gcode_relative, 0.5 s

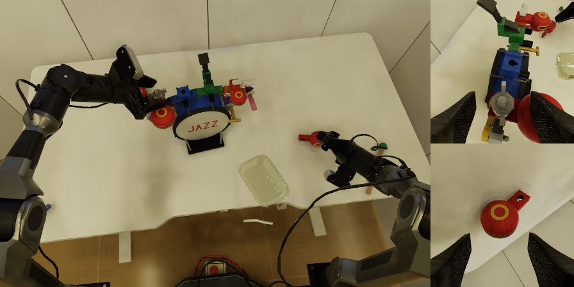R 358 -362 62, 74 18 -65, 26 81 52, 66. L 433 97 240, 30 -71 -64, -92 -38 -1, 61. Camera -7 -15 868, 43 -3 -90, -7 -100 -1

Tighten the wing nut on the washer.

T2 G91 G1 X-1.3 Y-0.1 Z3.9 A-0.6 B0.5 C19.6 S62.3
